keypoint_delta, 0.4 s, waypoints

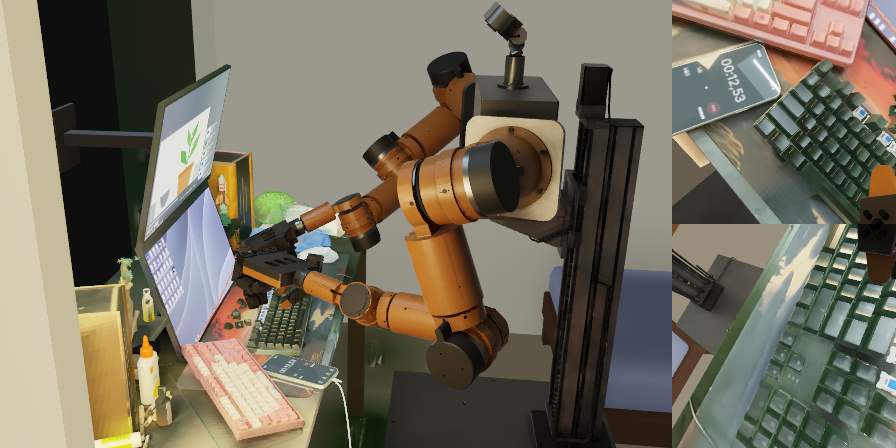R -165 828 1750, 32 91 -28, 84 -40 -35, 56, tips -94 -73 149, -109 -132 154, -83 -146 147, -38 -90 41, -19 -109 34. L -154 792 1624, -9 98 17, -99 -10 9, 40, tips -96 76 147, -97 117 150, -73 133 147, -37 91 43, -18 109 35. Camera 873, 0 34 94, 100 0 0

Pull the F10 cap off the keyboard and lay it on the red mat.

R489494505502498500495502503t500500500i500499500r500500500l500500500 L500500500504500499495499500t500500500i500500500m500500500r500500500l500500499
